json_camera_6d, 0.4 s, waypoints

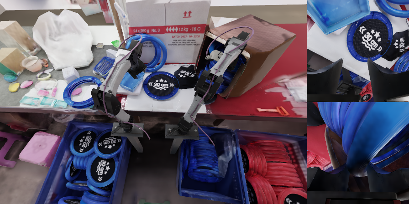R 497 -227 825, 28 12 95, 36 -93 1, 35. L -89 -186 844, -2 2 100, 73 -68 3, 57. Camera 866, -4 -52 -85
{"right": {"position": [0.497, -0.227, 0.825], "rotation": [-0.890, -0.343, 0.302, 0.363, -0.932, 0.010], "gripper": 0.035}, "left": {"position": [-0.089, -0.186, 0.844], "rotation": [-0.683, -0.731, -0.001, 0.730, -0.683, 0.025], "gripper": 0.057}}

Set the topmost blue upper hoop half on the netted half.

{"right": {"position": [0.487, -0.227, 0.813], "rotation": [-0.886, -0.348, 0.308, 0.363, -0.932, -0.010], "gripper": 0.000}, "left": {"position": [-0.089, -0.186, 0.843], "rotation": [-0.685, -0.728, 0.000, 0.728, -0.685, 0.022], "gripper": 0.056}}
